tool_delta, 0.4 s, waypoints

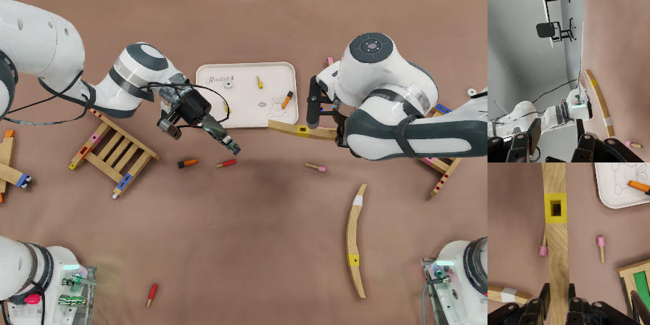R 225 885 402, 8 100 0, 14 -1 99, 21. L -42 858 357, 71 15 -69, 3 97 24, 40. Camera 1034, -2 94 35, 100 2 0

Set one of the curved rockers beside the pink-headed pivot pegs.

R493503567502503510479 L500500500500500500501
